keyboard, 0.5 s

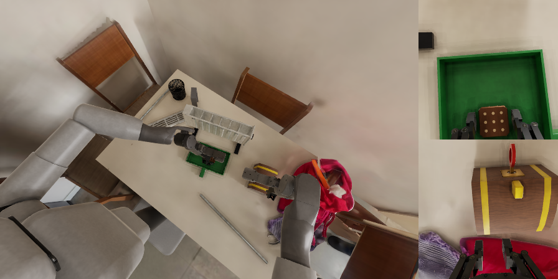R 258 709 -20, 7 100 -1, 37 -1 93, 24. L 20 851 127, 48 86 -18, -36 1 -93, 44. Camera 871, 0 96 27, 100 0 0

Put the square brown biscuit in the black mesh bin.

R> x1 L> d1 r1 s1 x15
